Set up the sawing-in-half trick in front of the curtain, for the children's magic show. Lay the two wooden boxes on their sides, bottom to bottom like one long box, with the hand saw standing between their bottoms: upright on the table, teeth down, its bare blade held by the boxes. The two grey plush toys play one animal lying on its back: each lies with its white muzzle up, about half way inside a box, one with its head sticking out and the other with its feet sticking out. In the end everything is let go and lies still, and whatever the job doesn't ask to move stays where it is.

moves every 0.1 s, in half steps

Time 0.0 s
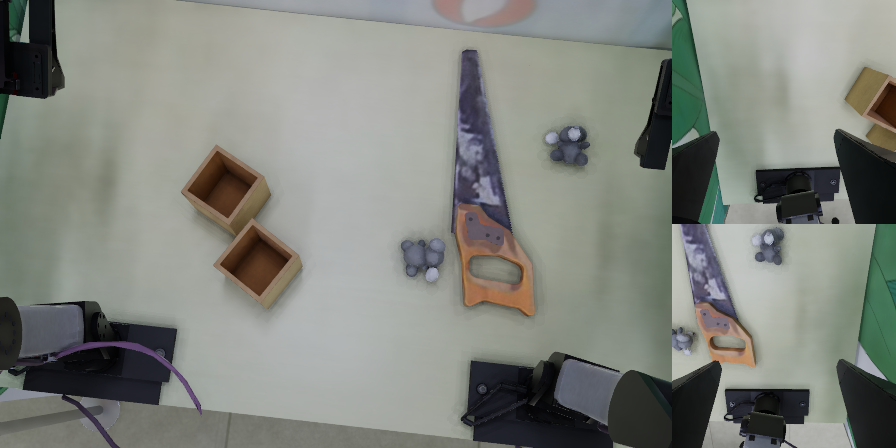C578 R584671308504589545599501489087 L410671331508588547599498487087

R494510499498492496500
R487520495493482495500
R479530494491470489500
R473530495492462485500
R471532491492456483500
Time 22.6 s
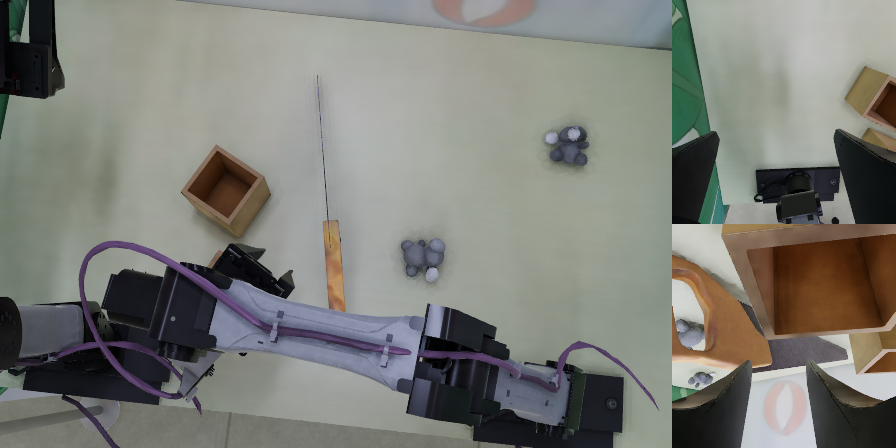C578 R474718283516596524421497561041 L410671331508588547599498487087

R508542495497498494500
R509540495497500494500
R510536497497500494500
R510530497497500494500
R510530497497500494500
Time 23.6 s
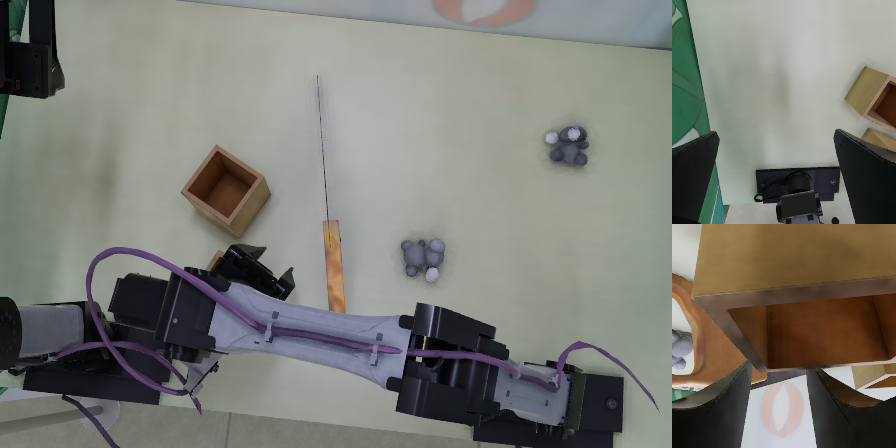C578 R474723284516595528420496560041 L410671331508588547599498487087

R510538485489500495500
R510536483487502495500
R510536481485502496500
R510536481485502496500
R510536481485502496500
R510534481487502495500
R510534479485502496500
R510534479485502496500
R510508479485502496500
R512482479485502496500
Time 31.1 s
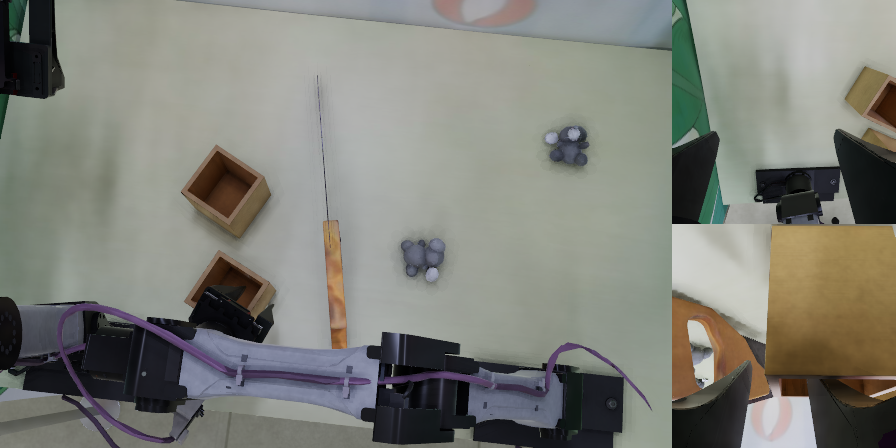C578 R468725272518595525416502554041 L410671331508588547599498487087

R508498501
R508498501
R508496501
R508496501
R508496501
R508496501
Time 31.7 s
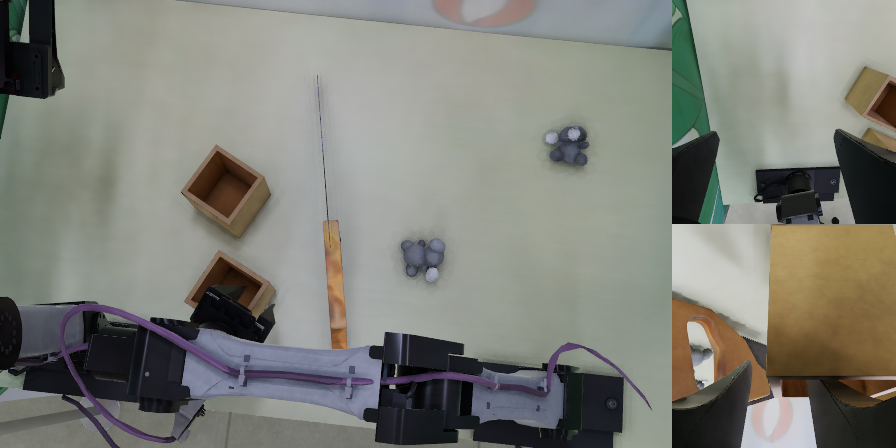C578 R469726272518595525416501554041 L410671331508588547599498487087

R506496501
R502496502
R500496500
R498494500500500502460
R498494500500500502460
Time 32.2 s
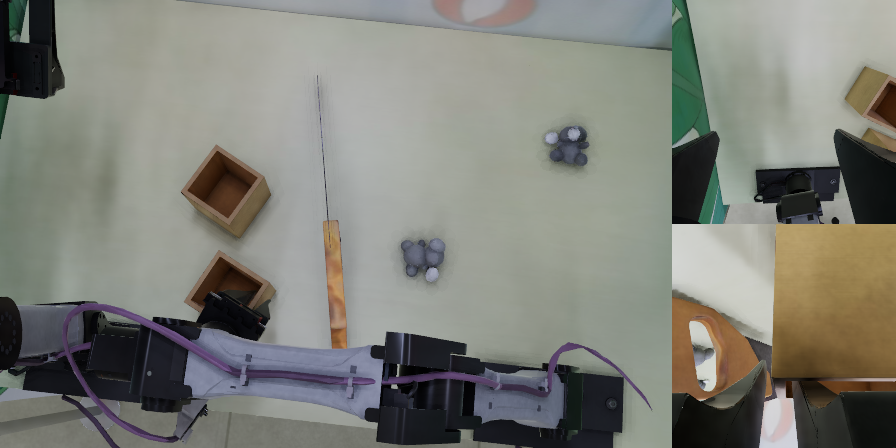C578 R469726272518595525416502554012 L410671331508588547599498487087

R498494500502500502481
R500496502502500502494
R500496502502500502494
R500496502502500500494
R500496502
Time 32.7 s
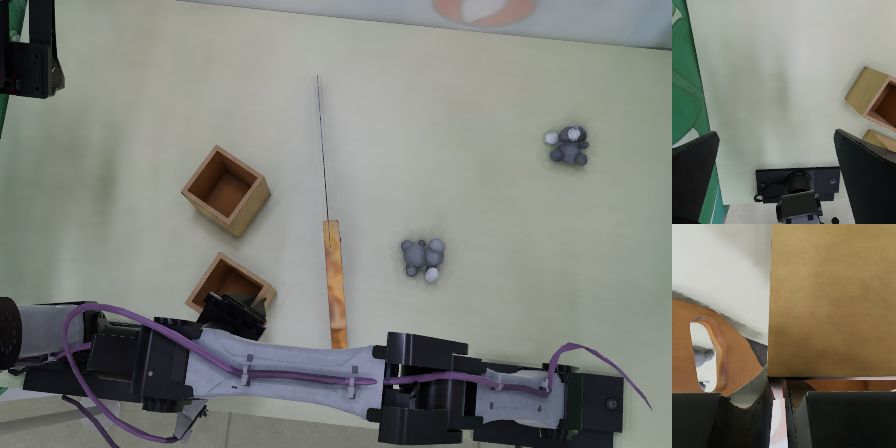C578 R469726272517595525416501554007 L410671331508588547599498487087

R498496502
R496496500
R496498500
R496498500
R496498500
R496498500
R496496500
R496498500
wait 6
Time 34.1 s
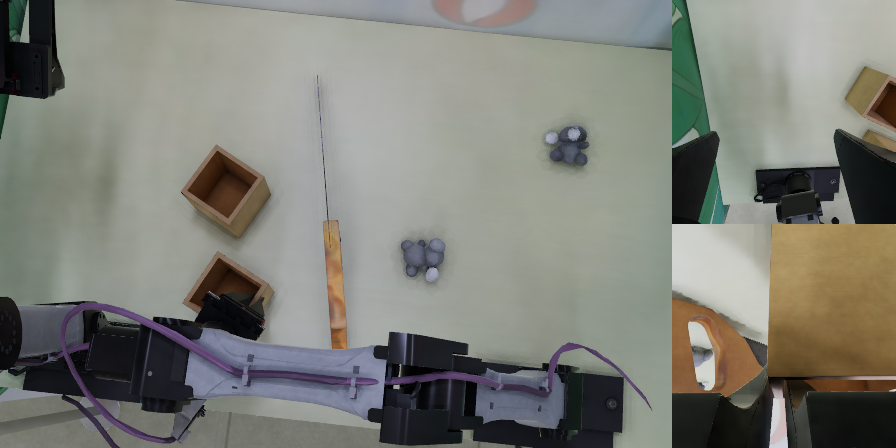C578 R468725272516596525416500554007 L410671331508588547599498487087

R505478493498500502494 L508506495498508504460
R508456485497498506494 L513512492497518508460
R518450460490498519494 L523520485494530515471
R525446435483498532494 L526524479492540519492
R542438411476500539494 L525524475495544523500
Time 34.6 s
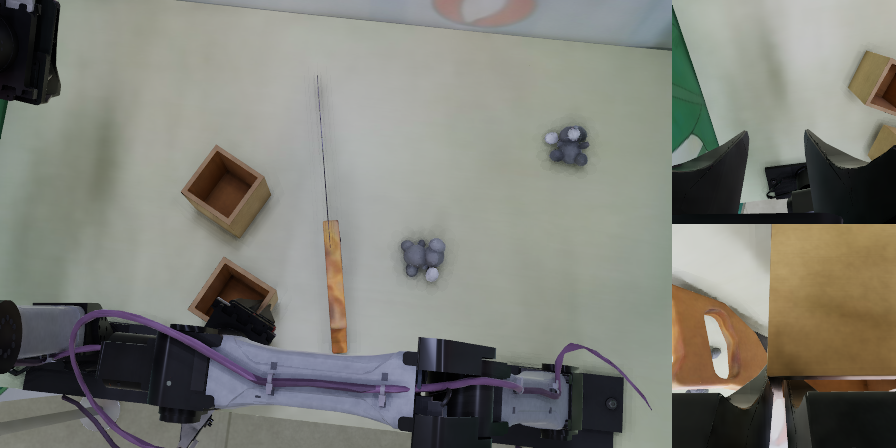C578 R472719268508597522416495554007 L415675330510590541596502472041

R555440395470502540494 L525522471495546525500
R565444398466506536494 L525520471495548525500
R572446403462510535494 L523520473495548525500
R579442415459518533494 L521522471495548527500
R584438422459522531494 L521524471495548527500
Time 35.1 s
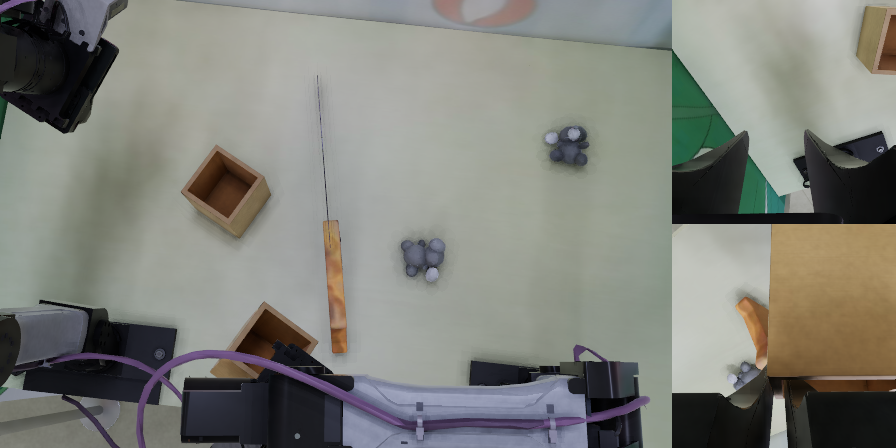C578 R485705251483598504422484560007 L422681325510594533582511443041

R588438438459528527494 L521522471495548527500
R591440450458530523494 L519520472495548525500
R599450469458534519494 L519522472495548525500
R605458482459536515494 L519522472495548525500
R607472504461540514494 L521520473495548525500
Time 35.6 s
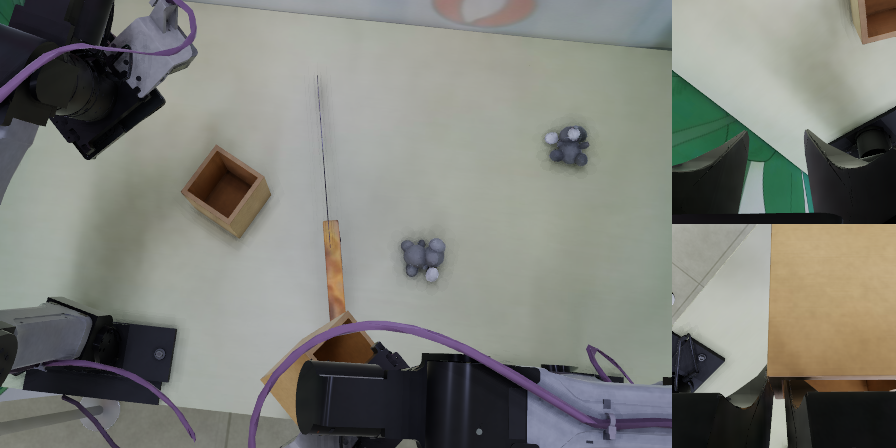C578 R504691247465593490440486579007 L429686320506597525557517420041

R604484514463538514494 L519520474495548525500
R602504533466536516494 L519522476495548525500
R597518541468532520494 L517524476495548525500
R583538555471524525494 L519524476493548525500
R563548561476514533494 L520524478493548525500
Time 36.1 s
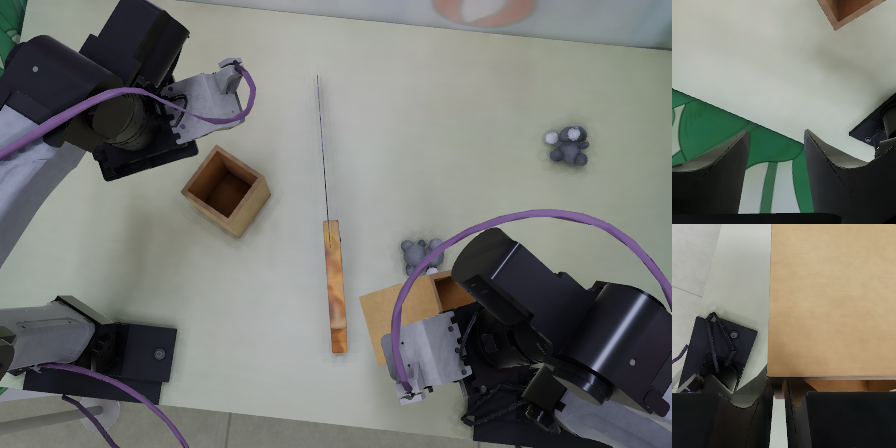C578 R529692260452587491477498597007 L436691316500598520527519406041

R536560570480502540494 L520524478493548527500
R517564579487494550494 L520528480493548527500
R496568587494490557494 L520530480491548527500
R484572592497490559494 L520530482491546527500
R469570596501494562494 L520530482491546527500
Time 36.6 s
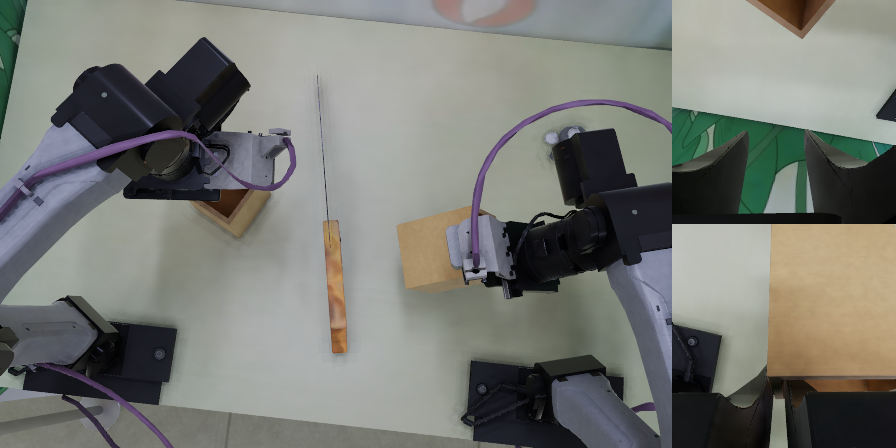C578 R537707280434574488488505599007 L442696311492598516494516401041

R460566595501498564494 L520530482491548527500
R448562590497502565494 L522530481491548527500
R441558587495504563494 L522530483491548527500
R435552582493508563494 L522530483491548527500
R433546580489510566494 L522530483491548527500
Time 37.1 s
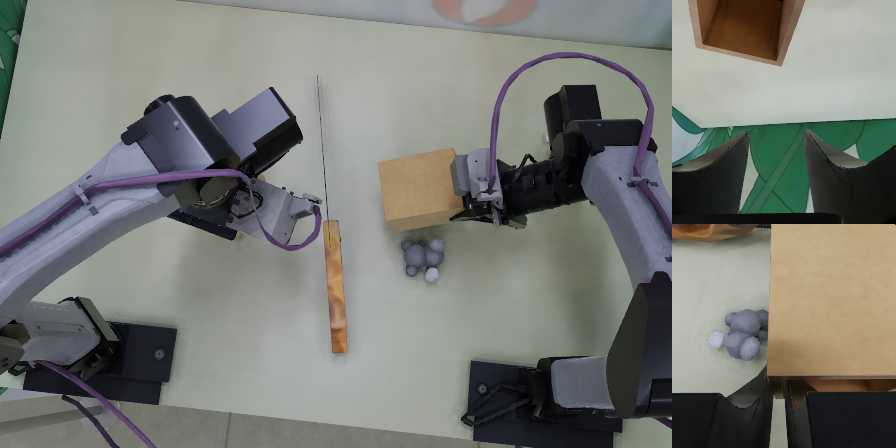C578 R530724302415552489489503599007 L448701307483598514463507407041

R428536560490508557494 L520542484493546525500
R425526545491508549494 L519554486493542523500
R426510520492506537494 L509562493496530517500
R426512482479504531494 L502562500497518512500
R449512461470502523494 L494540501499510510500
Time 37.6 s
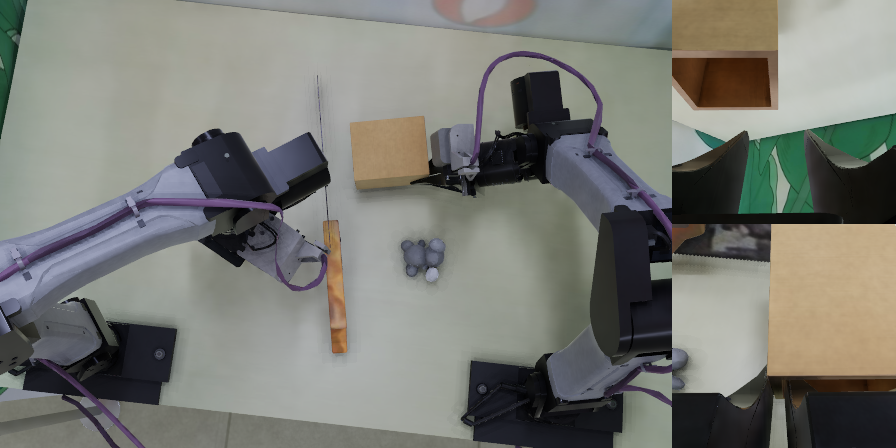C578 R519732315407537496493493599007 L451712304477596514445499416041

R471504455466500518494 L494520501499506508500
R484496466474500517494 L498508500500506504500
R485494472484498516494 L498506500
R485494474488498515494 L498506500
R485494476490496515494 L498506500
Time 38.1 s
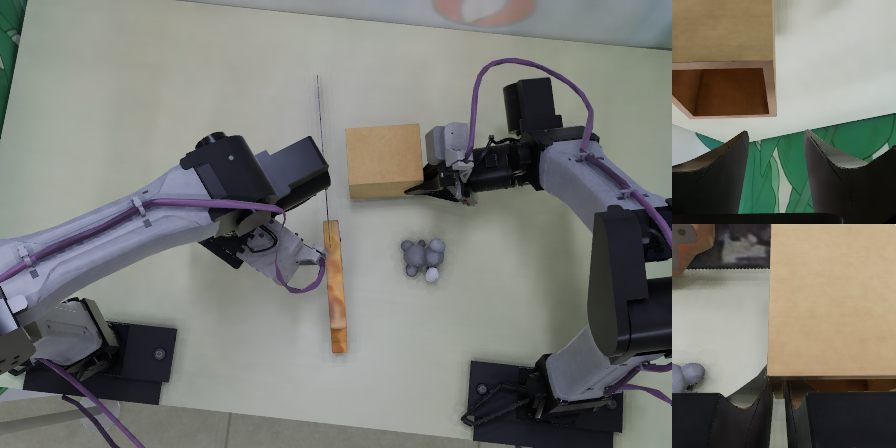C578 R518733312406535494495503600007 L451713304475596514444498417041

R488494479491496513494
R488492485495496511494
R493494489499498508494
R495498494
R500498500
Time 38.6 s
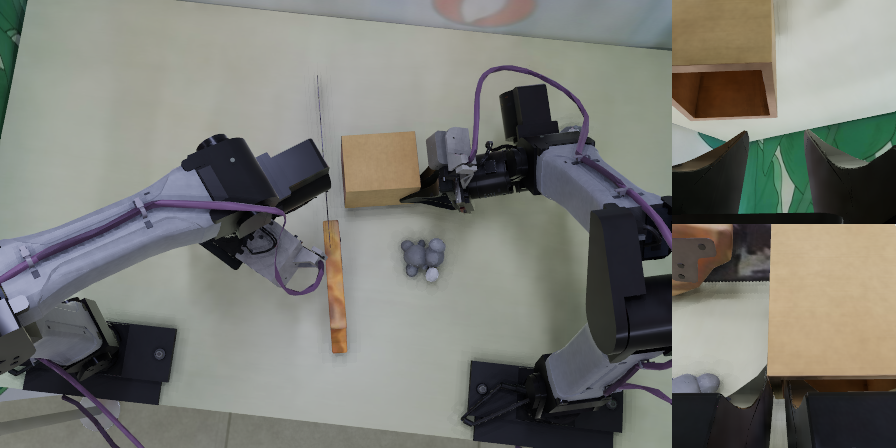C578 R516733310405529492493506600007 L451714304475596515443498418041

hold
hold
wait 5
R493506509506500497494 L500506502504498502500
R483512514510500497494 L499514506506496503500
R480516504 L497520506505496506500
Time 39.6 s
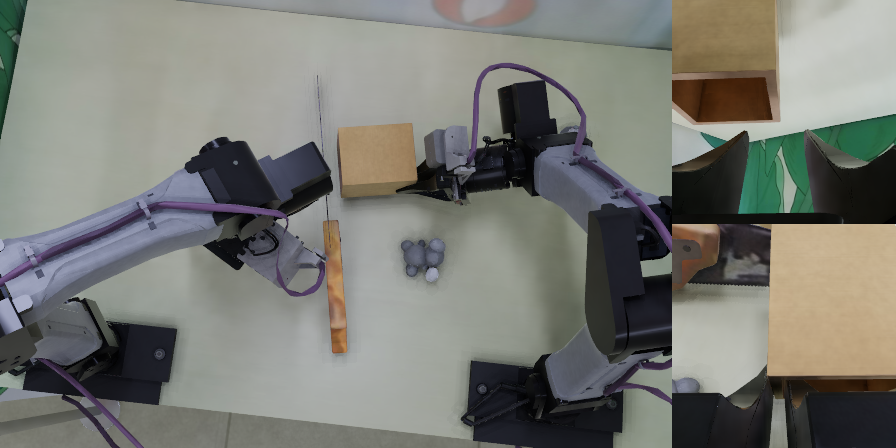C578 R515732313404529494493497600007 L451715305475595516442499418041

R483522488491500495494 L496522504504496504500
R488522485487502493494 L496522502
R491522491489502493494 L496522500
R495520491491502493494 L496520500
R497520492491502495494 L496520500
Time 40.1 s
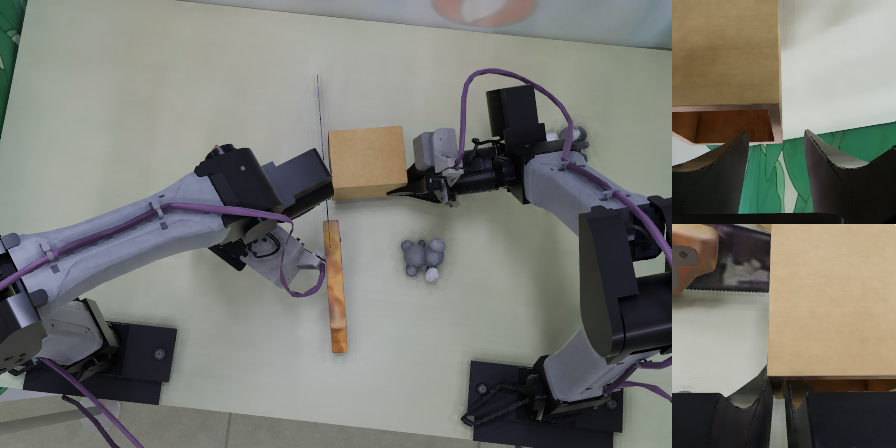C578 R512733312404529493492498600007 L451720305474595518442499418041

R499518492493502495494 L496518500
R501516492493502495494 L496518500
R501516492493502495494 L496512500
R497516494495502494494 L496512500
R495514494495502494494 L498512500
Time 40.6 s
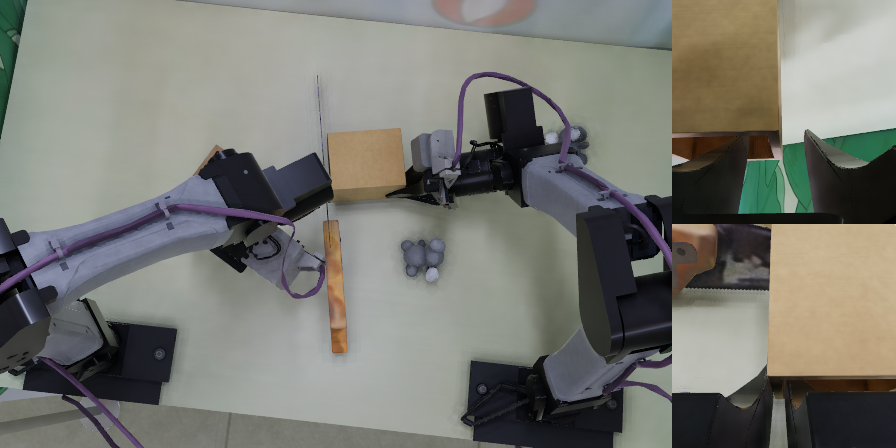C578 R511735312405530493493499600007 L451724305474595518442499418041

R495512494496502496494 L498510500
R496510496 L496506500
R496508496
R496508496
R498506496
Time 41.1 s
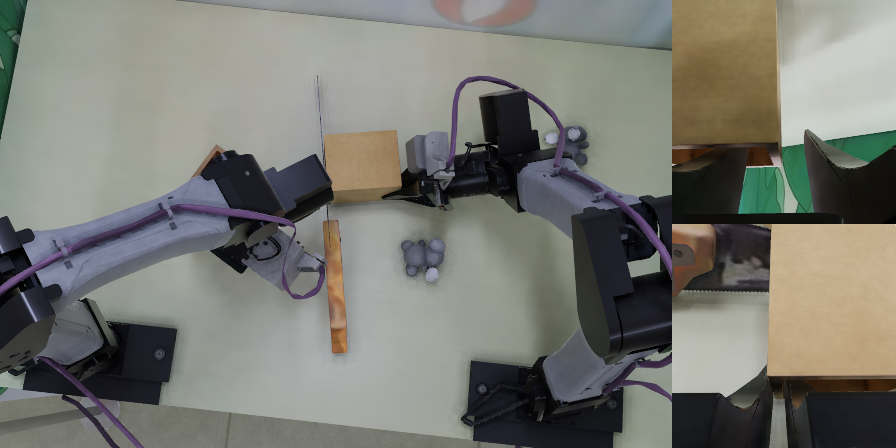C578 R510735311405530493493500600007 L451725305473595518442499418041

R500506498
R502506498
R502506498
R502506500
R500504500
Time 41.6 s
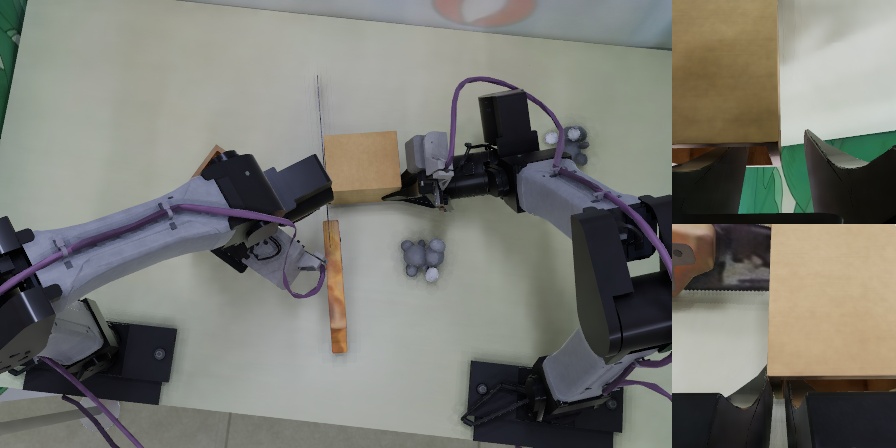C578 R510736311405530493493501600007 L451725305473595518443499418041

hold
hold
L500500500500500500460
L500500500500500500460
L500500500500500500481
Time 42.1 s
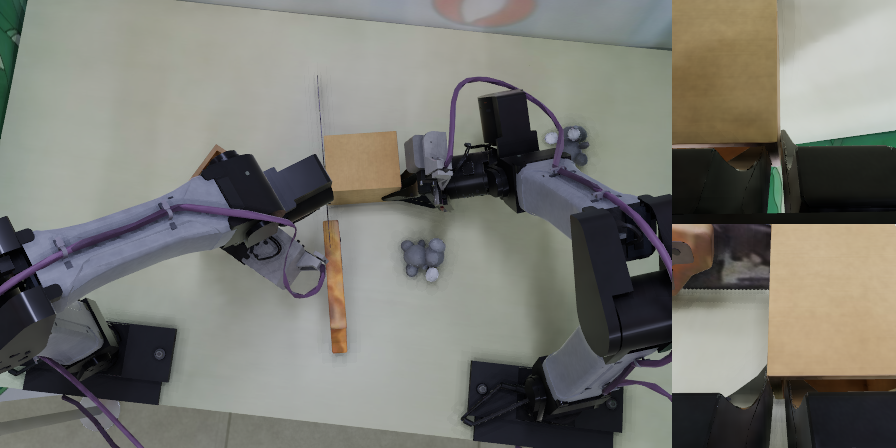C578 R510736311405531494494501600007 L451725305473595518443499418006

L500500500498500500495
L500500500498500500495
L502500500500500500495
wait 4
R500500500500500500534 L496474498500500496495
R500500500500500500534 L492450497499500492495
R500500498500500500524 L483446494499498474495
L479444496501496456495
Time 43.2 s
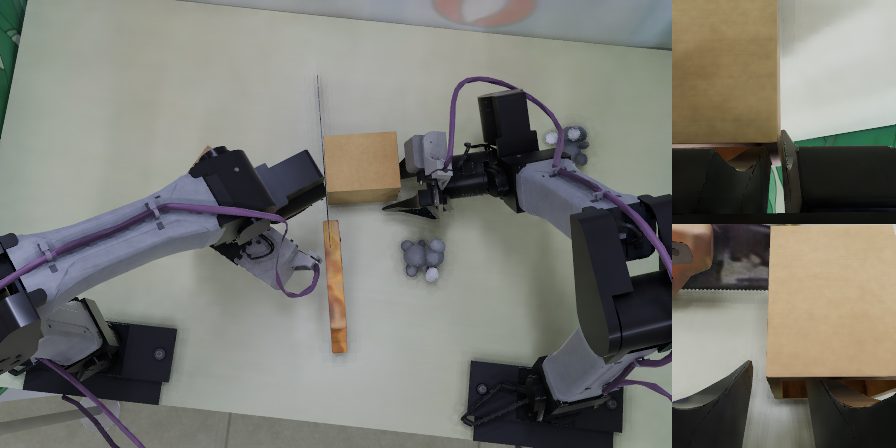C578 R510736311405531494494501600039 L448721304476596515445500416006

R508500499 L481454496500498446495
R516500498 L485472492494500446495
R516500502 L499488490488502447495
R511496511506500501500 L509492489484502447495
R510496517508500501500 L523496489484500445495
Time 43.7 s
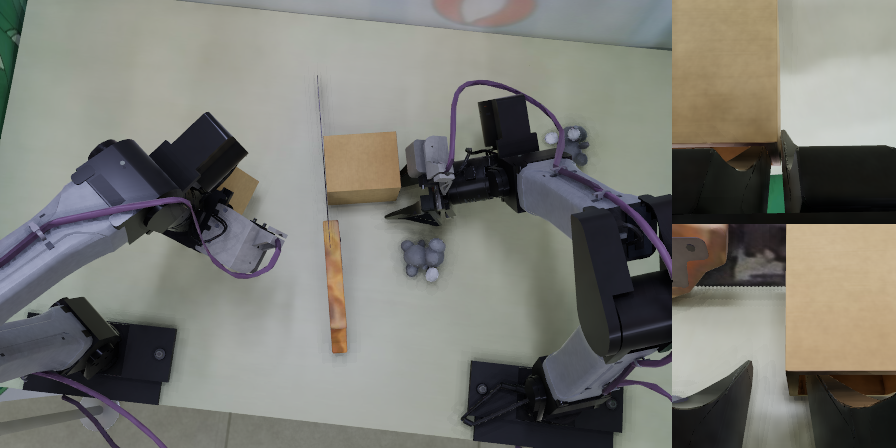C578 R511737308405531491492505600039 L444717305507599511455513412006

R508496517506500501500 L533498490484500443495
R533496522508502501500 L539500490483498441495
R559494528508502501500 L543500487483496441495
R572484530514500498534 L545500487483494441495
R570478534526496495534 L547500487485492441495
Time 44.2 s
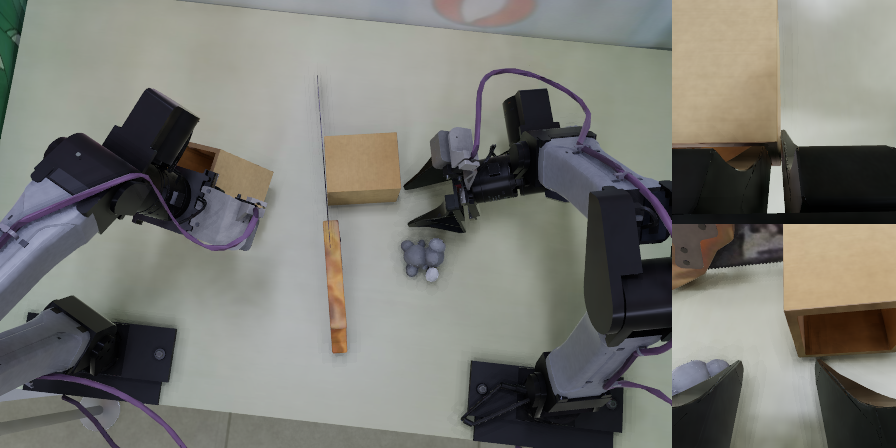C578 R520735308405531490495515599063 L448721305536593504469516406006

R546458533534494484520 L547498489487490441495
R527448527533494470500 L545496487487488439495
R515444506525494455500 L543494485487486439495
R509440495518496448500 L540494483487486439495
R507458477510498445500 L538492484487488439495
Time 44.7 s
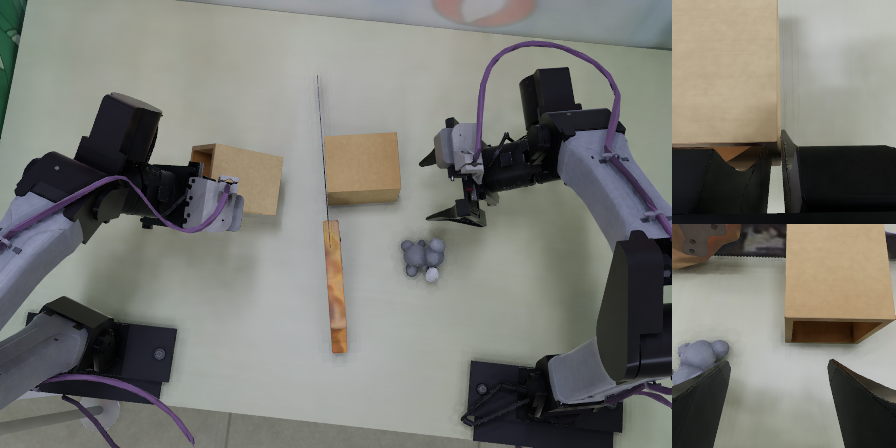C578 R523725309413548492491500600073 L453725306563578506488517402006

R511474471503502441500 L536490484487488439495
R512484466503504439500 L534488484485490437495
R510484465505504439500 L532486482485490437495
R510484465509506439500 L530484484483494438495
R508484465511508438500 L530482484481496436495
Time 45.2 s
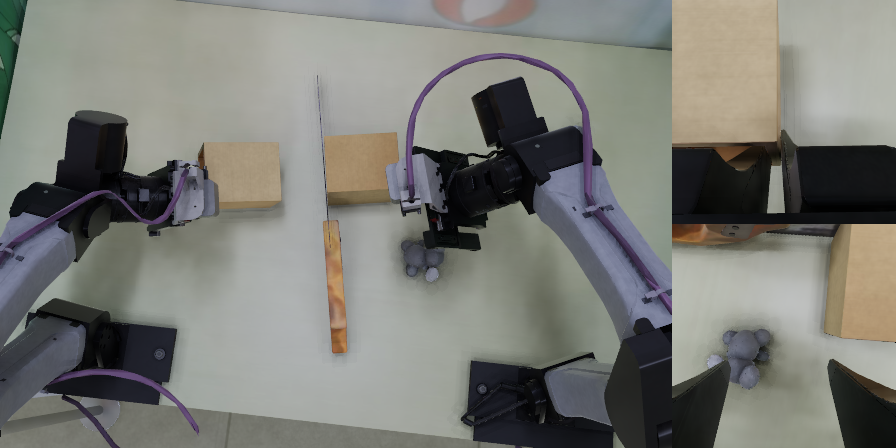C578 R521722298434574488486503599073 L455729308583554512506512401006

R506482465511510440500 L539486490479502440495
R504480465513512440500 L549498484476506446495
R505494471514514444500 L556506478478508462495
R505510477516516450500 L559512471477508474495
R513528492514518464500 L543504469480508484495
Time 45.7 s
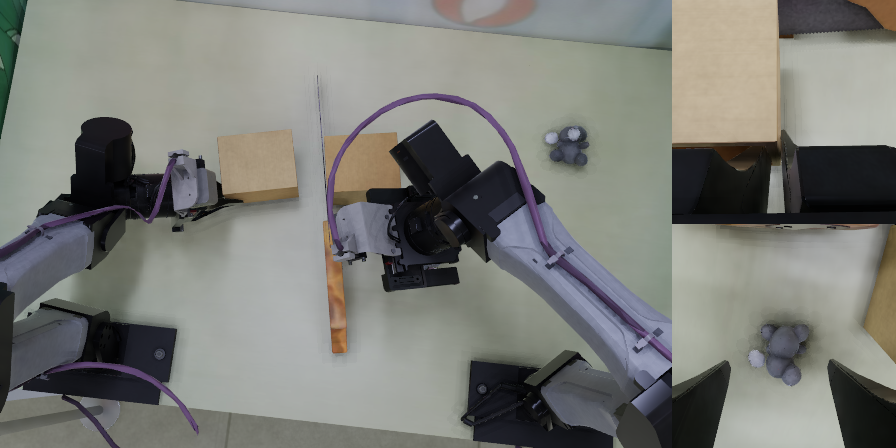C578 R518723289459591489484505599073 L463733311593534512511507401006

R519542506511516477500 L523498473483506490495
R525536507506514483500 L510490483491504493495
R524522501503508488500 L509484491499506494495
R516512502503506490500 L509484491501508494495
R514508502503504492500 L509484491503508494495
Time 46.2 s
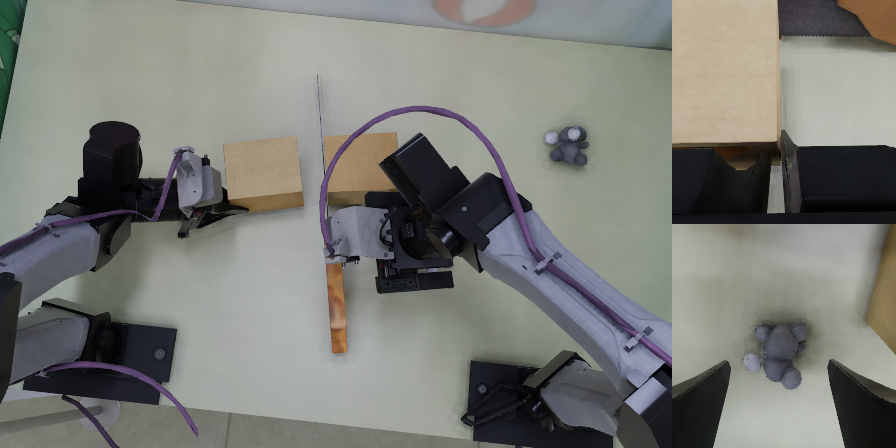C578 R518727289465593495490502599073 L465734308594534509511497401006

R514508502503504492500 L507484493505508493495
R514508500503504492500 L508486495503506494495
R510506501503504494500 L506486497506504495495
R506502501 L504490500
L502494500
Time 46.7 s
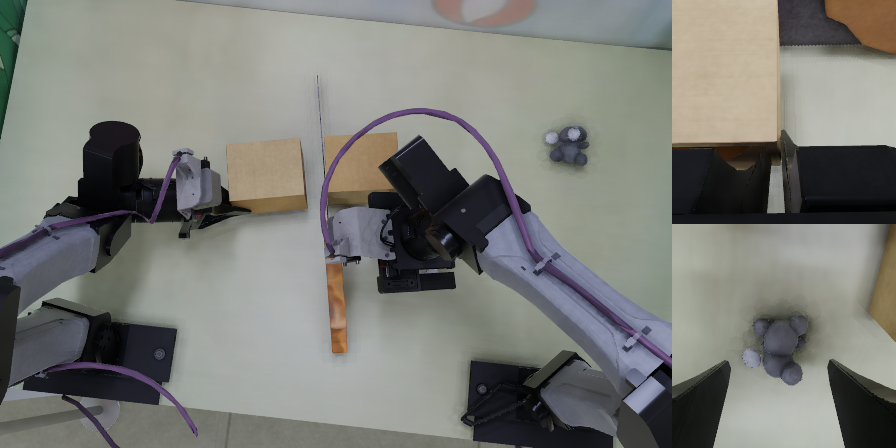C578 R520728289468595496491501600073 L466732307595531507508498400006

hold
hold
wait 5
R494498499 L501502506498502500495
R490500499 L503504510498504498495
R488508499498500502500 L510510515498508496495
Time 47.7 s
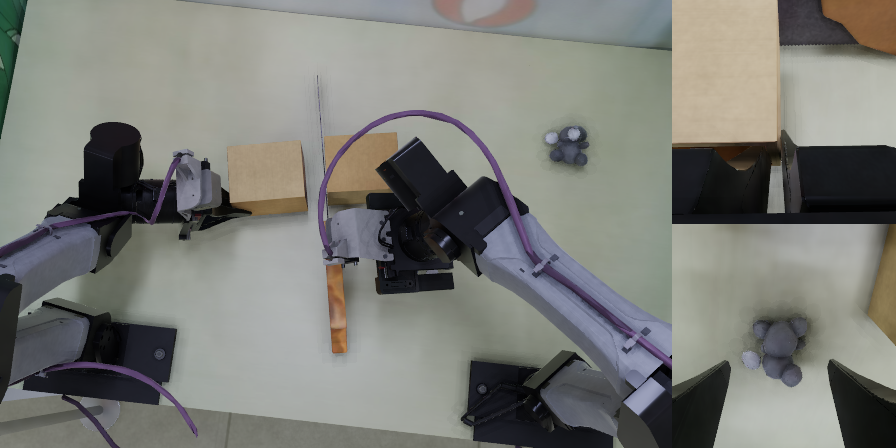C578 R519728289468595497491500600073 L466733307595531506507497400006

R488518499 L517512522500508496495
R494528497 L519506522504506496495
R497536494 L520504516504506496495
R501540494494500499500 L517504510
R501542494494500497500 L515508506
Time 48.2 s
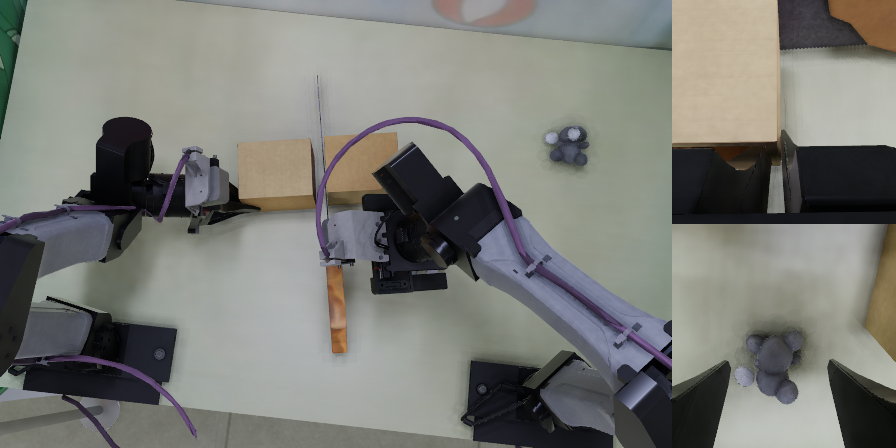C578 R518732290466594499492498600073 L469735309596528503504499400006

R503540492492500497500 L511504507
R501538494492500497500 L507504507
R501536494494500497500 L503504508
R501532494494500499500 L503504508
R503526492494500499500 L503504508
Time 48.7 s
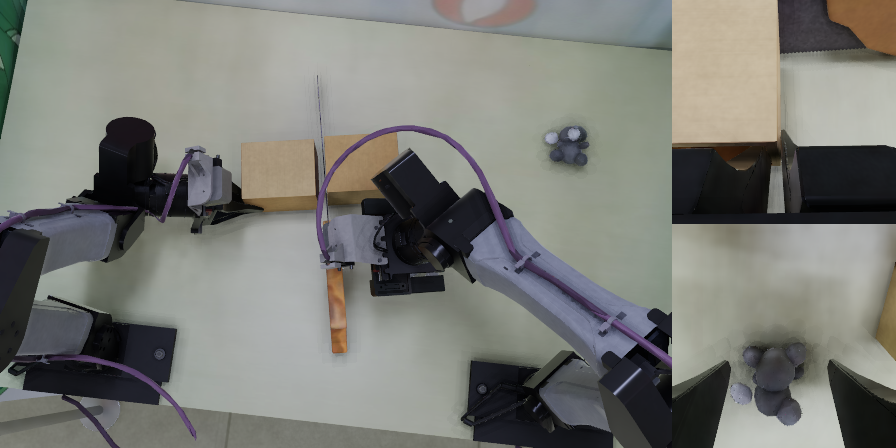C578 R518737290466594499492498600073 L470735308596528503503499400006

R501526494494500499500 L505506509
R501526494494500499500 L507506507
R501528494494500497500 L507508505
R503522494492500497500 L506508503
R501516494494500497500 L506508503496496504495
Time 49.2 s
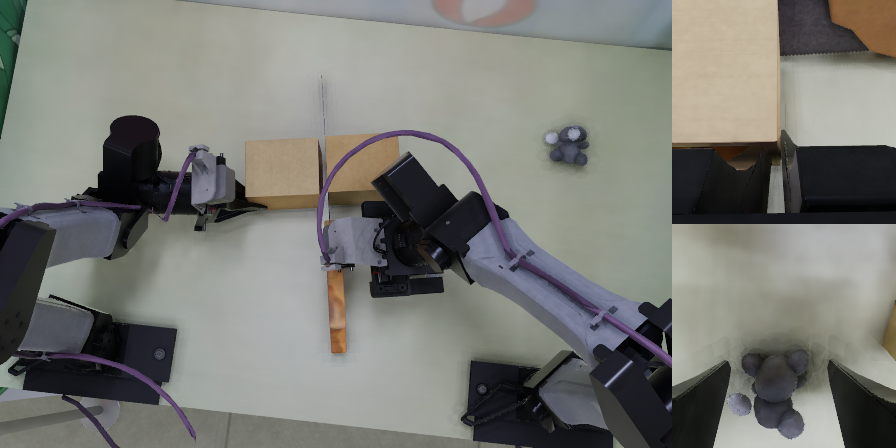C578 R518740290466594499492498600073 L471735309596527502502500400006

R501512494494500499500 L504508504496496504495
R501512494494500499500 L502508504494496503495
R501512494 L500508504494496503495
R500510496 L500508502494496503495
R500508496 L498508502496498502495
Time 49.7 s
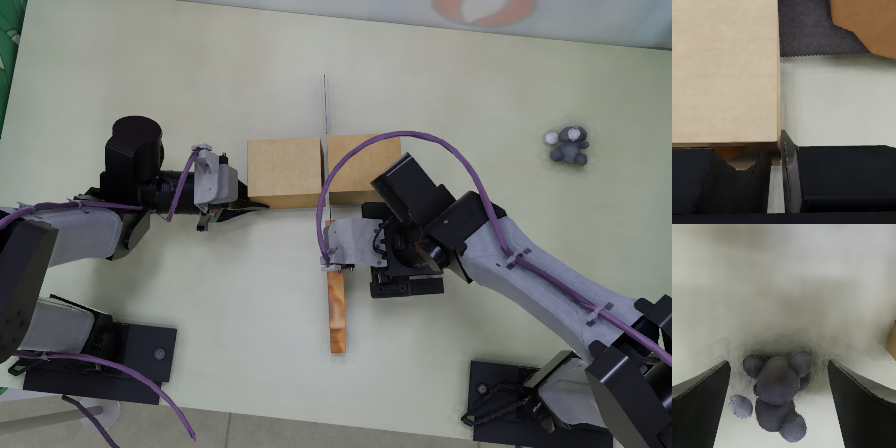C578 R518741289467594498492499600073 L472735309596527502503499400006

R498504498 L498510502496498504495
L498508502
L498508502
L498508500
L498508500
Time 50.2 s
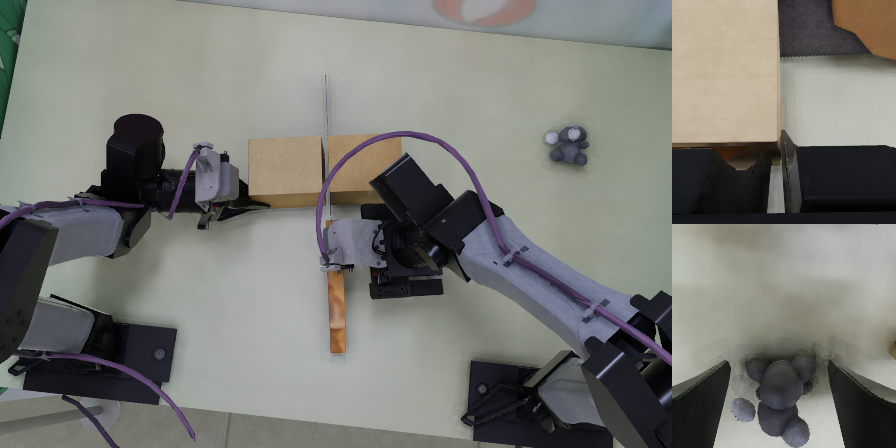C578 R518742289467594496491501600073 L472735310596528502502499400006

L496508500
R500498502500500500460 L496508500
R500498502502500500460 L496508500
R498498502502500500473 L496508500
R500498502502500500483 L498506500
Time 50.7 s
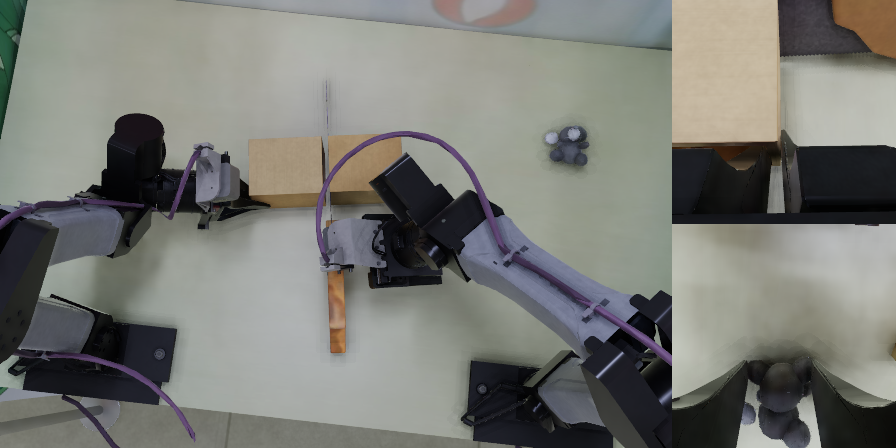C578 R518742289467594496491501600046 L472735310596528502502500400006

R500498502502500500484 L496506500
R500498502502500500484 L496506500
L498506500
L498506500
L496506500
L498506498
L498506498
L498506498
L498506498
L498506498
L498504498
L500502498
hold
L502500498
L504500500
L506500497
L504502498
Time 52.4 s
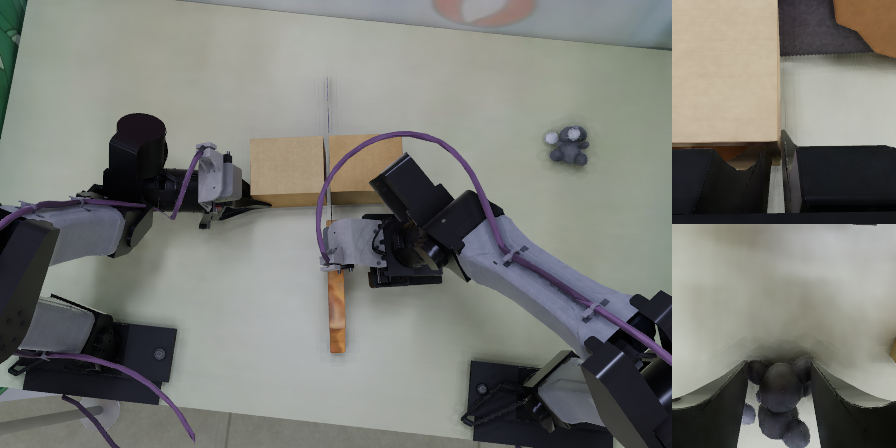C578 R518742289468595496491501600045 L472736310596529502502500400006

hold
hold
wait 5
R502472502498502502490 L500502496496498498535
R506446501497506506490 L500502496496498498535
R507426511496516519490 L502496496498500498524
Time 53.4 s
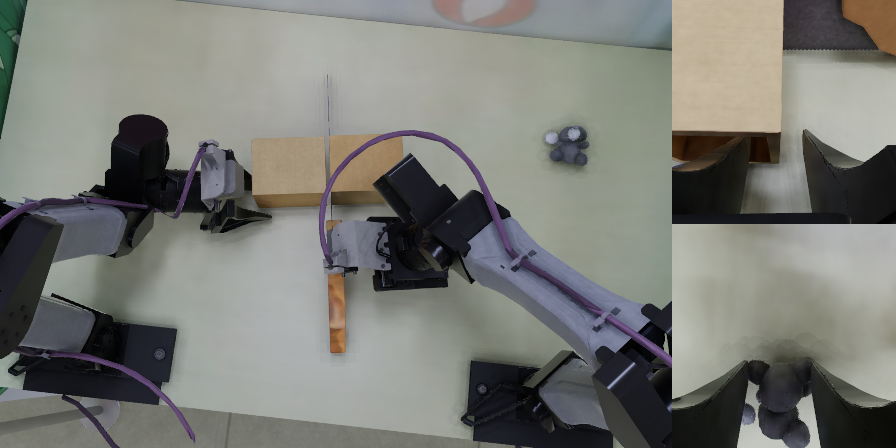C578 R520739287469595494492503600045 L472737310595530503505496400039

R505420526496524533490 L502490496
R505428524488532538490 L496490496506504495500
R498434516482532540490 L488490497506504495500
R488438515478532541490 L488490497506504495500
R484436516477532543490 L492486499508504495500
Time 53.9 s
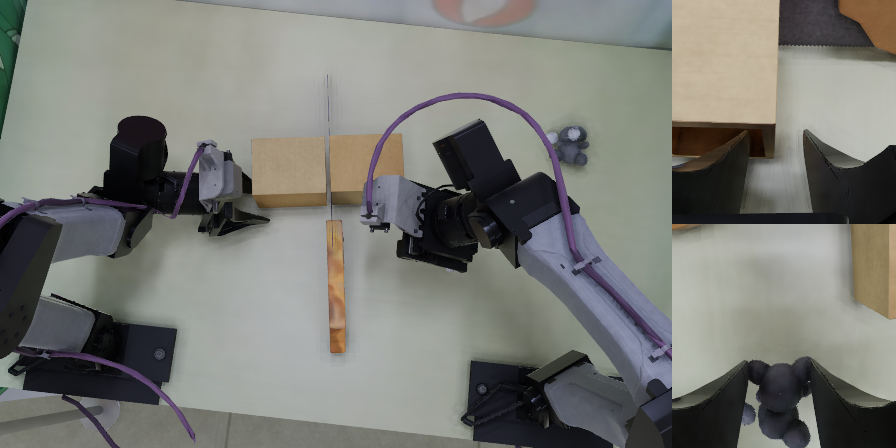C578 R523726293449586500514508599045 L471738309595530503505494400040

R480438520475532543490 L494486501508504495500
R478440521473534543490 L496488500508504497500
R474442523470534542490 L470488499508504497500
R474444523468532542490 L444488500509504495500
R473446529466532542490 L431476512511500493511
